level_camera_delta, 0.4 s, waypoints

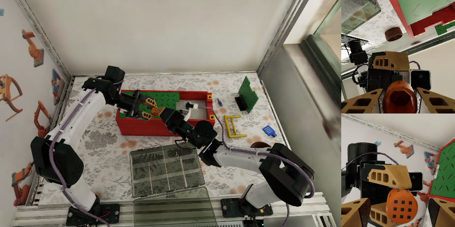R -31 620 406, -79 -12 60, 10 94 32, 59. L -60 624 415, 87 48 -5, 23 -33 91, 31. Camera 879, 1 84 54, 100 -1 0

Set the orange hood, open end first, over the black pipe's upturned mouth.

R495500502500500500501 L500500500500500500469
